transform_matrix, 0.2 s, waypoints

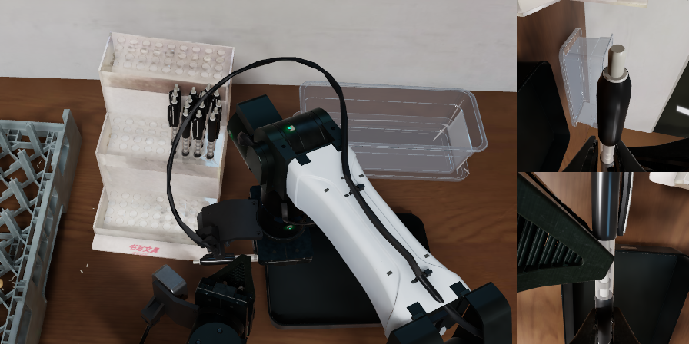R 329 -106 170, -1 -2 -100, 100 8 -2, 8. L 316 -66 156, 92 -35 -17, 19 3 98, 9. Camera 2 -7 879, 53 -10 -84, -4 -100 9
right matrix: -0.078 0.997 -0.014 0.329 0.997 0.078 -0.016 -0.106 -0.015 -0.015 -1.000 0.170; gripper: 0.008
left matrix: 0.341 0.194 0.920 0.316 0.935 0.034 -0.354 -0.066 -0.100 0.980 -0.170 0.156; gripper: 0.009

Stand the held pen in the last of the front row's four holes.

right gripper: 0.024
left matrix: 0.341 0.194 0.920 0.316 0.935 0.034 -0.354 -0.066 -0.100 0.980 -0.170 0.159; gripper: 0.000
